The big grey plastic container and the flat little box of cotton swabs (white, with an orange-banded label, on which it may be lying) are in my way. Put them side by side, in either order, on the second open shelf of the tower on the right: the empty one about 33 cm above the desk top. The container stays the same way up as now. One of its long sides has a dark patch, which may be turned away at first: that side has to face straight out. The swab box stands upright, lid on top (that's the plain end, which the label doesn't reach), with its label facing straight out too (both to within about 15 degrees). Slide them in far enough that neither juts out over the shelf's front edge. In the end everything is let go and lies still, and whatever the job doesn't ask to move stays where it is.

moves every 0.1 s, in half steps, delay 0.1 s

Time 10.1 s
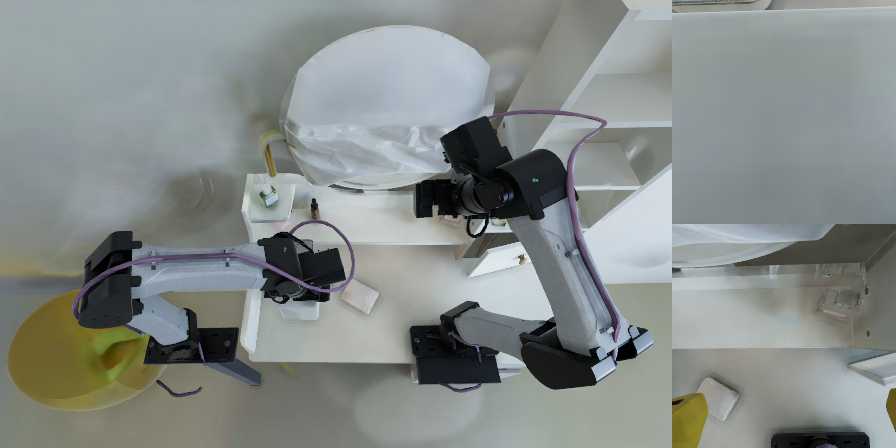C559 R553642347502588548600498501094 L477695322501597526600501490085

L509512494496562499490
L507512493495562497490
L509512492495562497490
L511512494497562496490
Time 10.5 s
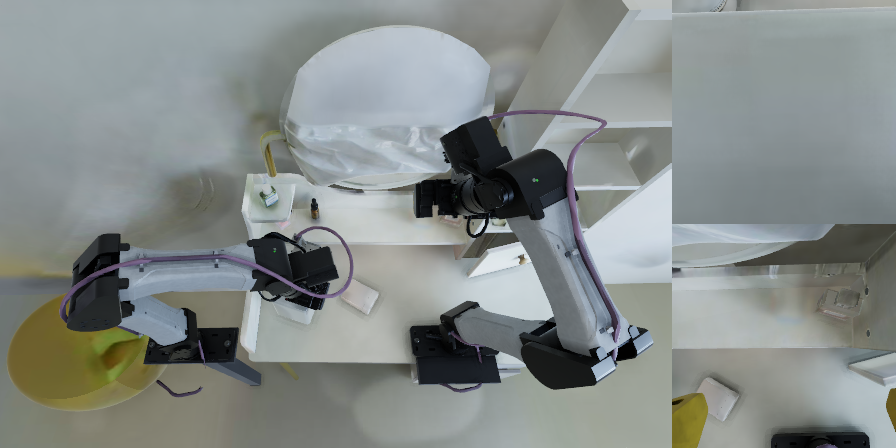C559 R553642347502588548600498501094 L476695322508597523593502462085

L511512492497562496490
L513512491497562495490
L513512491497562495490
L513512491497562495490
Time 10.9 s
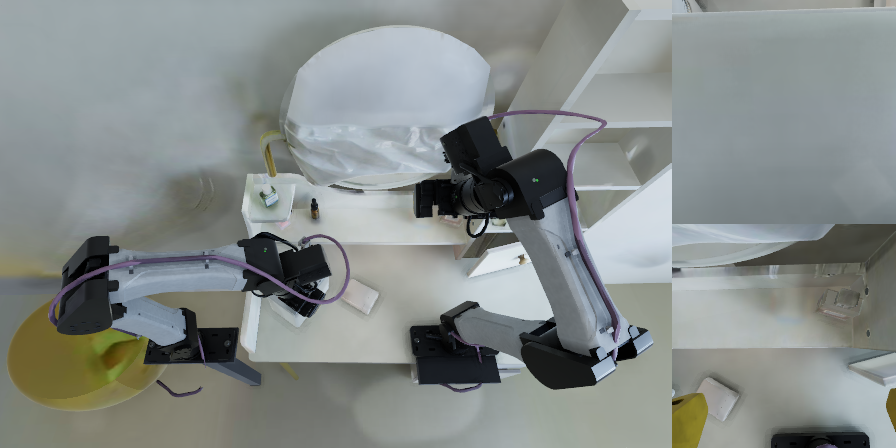C559 R553642347502588548600498501094 L475696321512597520578503438085

L514512491496562493490
L514512491496562493490
L514512489496562493490
L516510489496562491490
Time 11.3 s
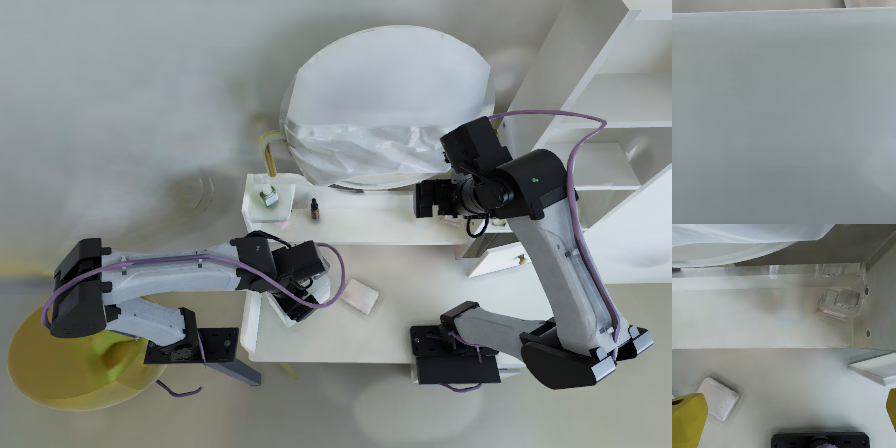C559 R553642347502588548600498501094 L475696321516598515558503418085

L514510489496560491490
L514510489496558491490
L516510489496554491490
L516512489496552491490
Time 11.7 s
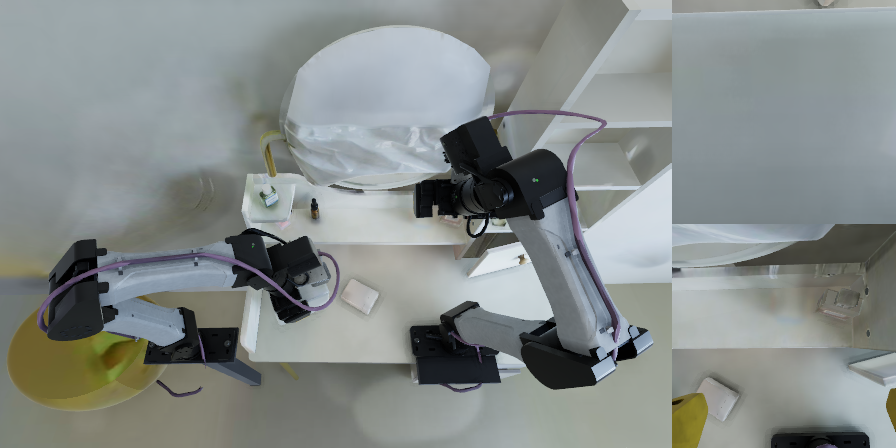C559 R553642347502588548600498501094 L474697320519598509534503406085

L516512489496546489490
L514510489496542489490
L516510489496538489490
L516508491496534489490
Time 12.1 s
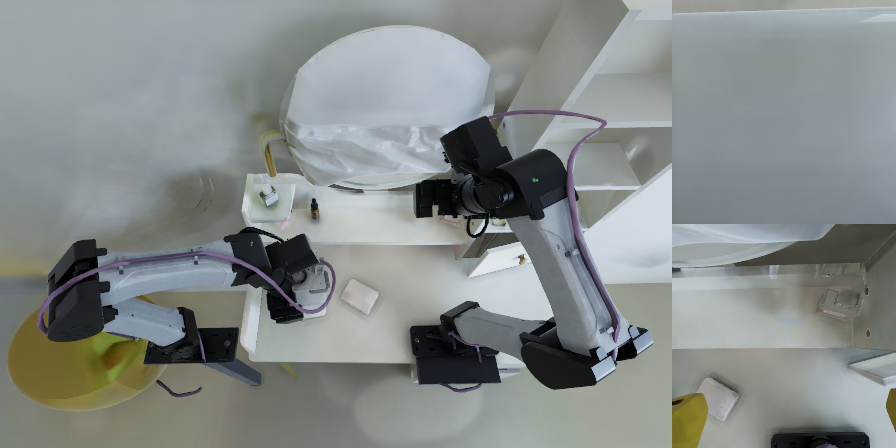C559 R553642347502588548600498501094 L473698320520598505515502401085

L519510492495530487490
L521512494495526487490
L521516494496522489490
L519520492494518489490
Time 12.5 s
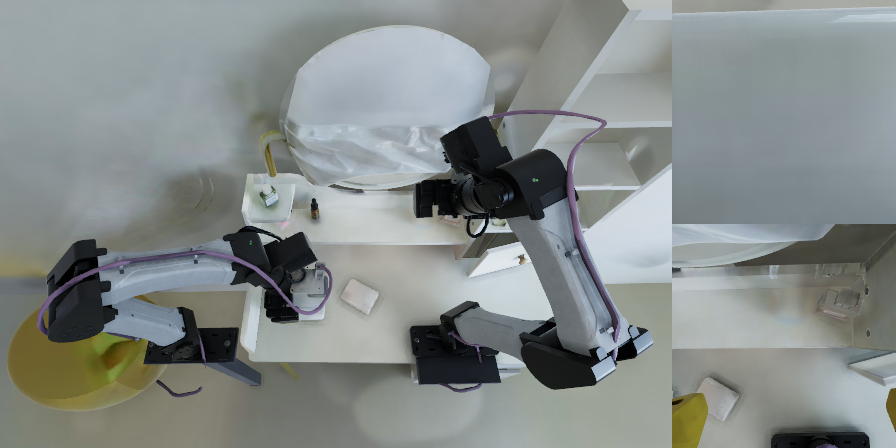C559 R553642347502588548600498501094 L474699320521598503503502400085

L519522492494512489490
L515524493492508491490
L515522493493506493490
L517518492492506491490
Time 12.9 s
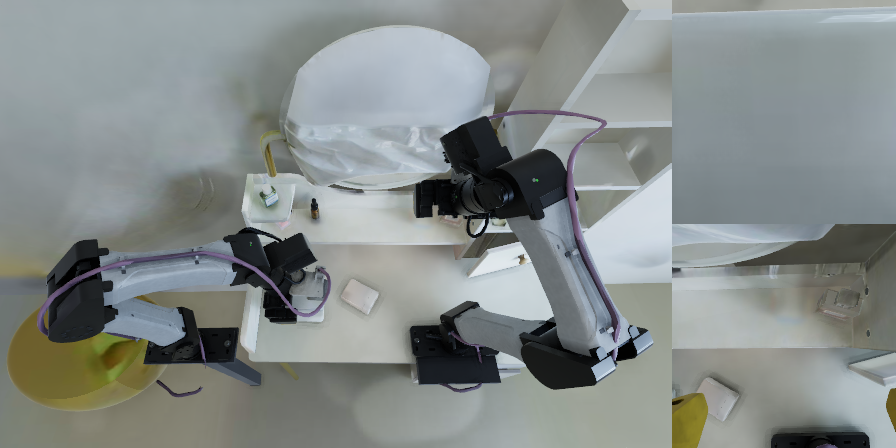C559 R553642347502588548600498501094 L473700320522598502499503400085

L517518492493504493490
L515518493493504493490
L515516493493502493490
L515516493493502493490
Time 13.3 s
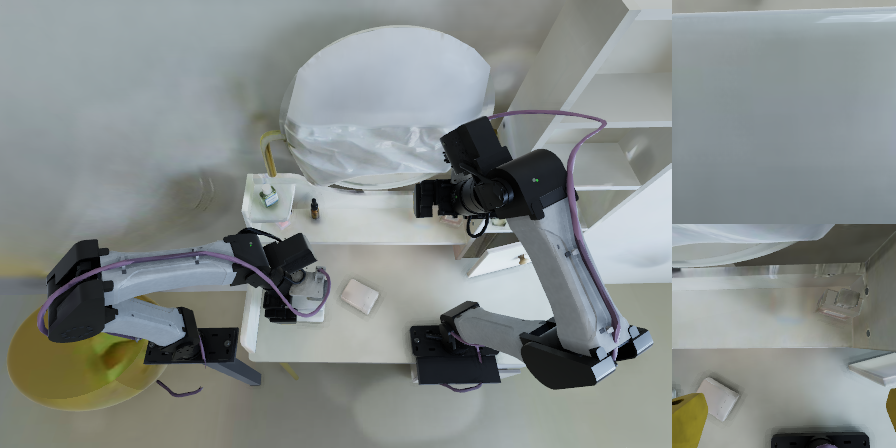C559 R553642347502588548600498501094 L474700320522597502498503400085

L515516493491502494490
L513514493493502493490
L511508496495502495490
L507504496
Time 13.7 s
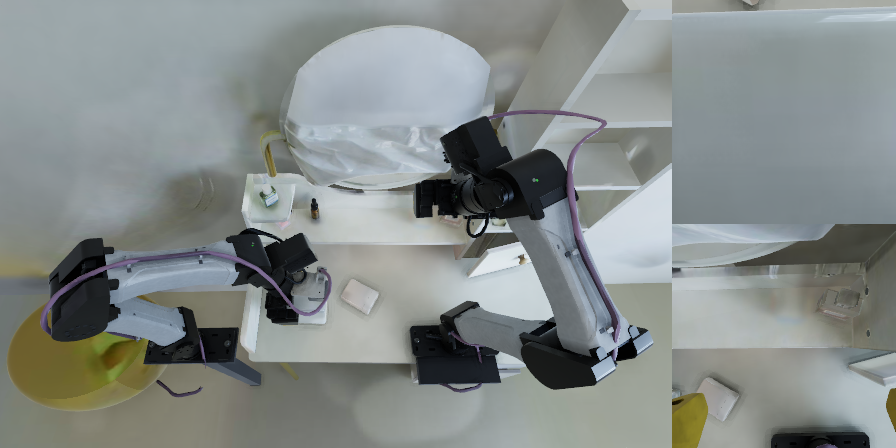C559 R553642347502588548600498501094 L475702319525597499498500400085

hold
hold
hold
R494500501502496502500 L498502498500500500514
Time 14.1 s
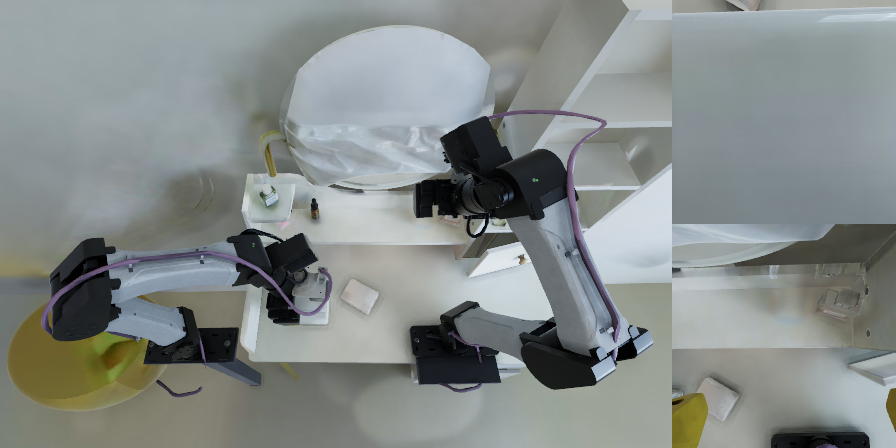C559 R553642347502588548600498501094 L476702319525597499498500400085

R488502502505492503500 L498502498498500500510
R471508500507484507500 L491494496497500505509
R458512494510474510500 L478488494496500511500
R441518490515462513500 L474462495496500511500
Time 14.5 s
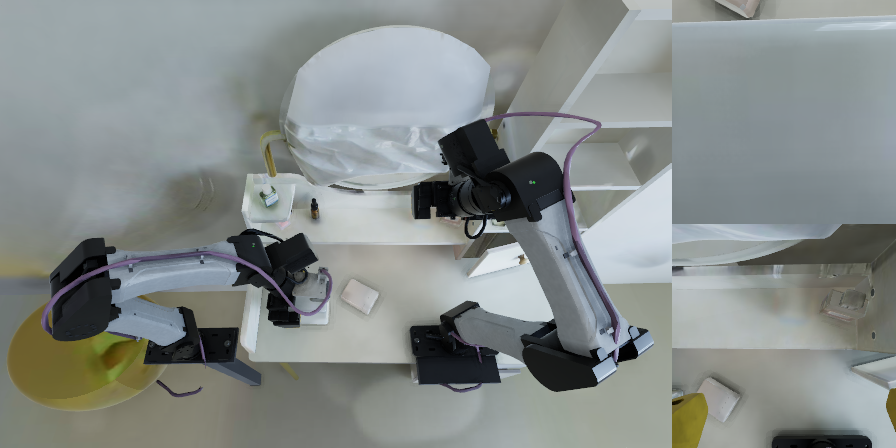C559 R551644346498587548600499506094 L475702318525597497497498400094

R432522487518456517500 L477434497498500509500
R424526489518452519500 L466418495500508508500
R420526490518452519500 L446412486502514508500
R436514497515464515500 L444434485500514508500
